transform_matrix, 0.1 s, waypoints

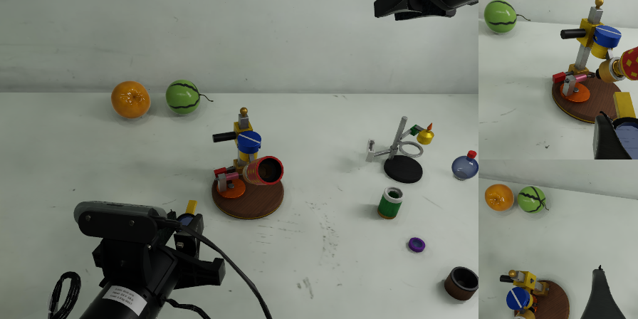R 545 -184 320, 62 48 -62, 39 -88 -28, 33. L 326 87 142, 92 -29 -25, -26 -95 15, 29. Camera 18 28 527, 74 -2 -67, -1 -100 1
right matrix: 0.683 0.388 0.620 0.545 0.065 -0.877 0.476 -0.184 0.728 -0.285 -0.624 0.320; gripper: 0.033
left matrix: 0.285 -0.257 0.923 0.326 0.077 -0.954 -0.289 0.087 0.956 0.153 -0.252 0.142; gripper: 0.029

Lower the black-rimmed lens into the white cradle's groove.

right matrix: 0.741 0.406 0.535 0.488 0.014 -0.806 0.592 -0.136 0.671 -0.431 -0.603 0.343; gripper: 0.032
left matrix: 0.147 -0.464 0.873 0.301 0.093 -0.873 -0.479 0.065 0.985 0.152 -0.086 0.192; gripper: 0.000
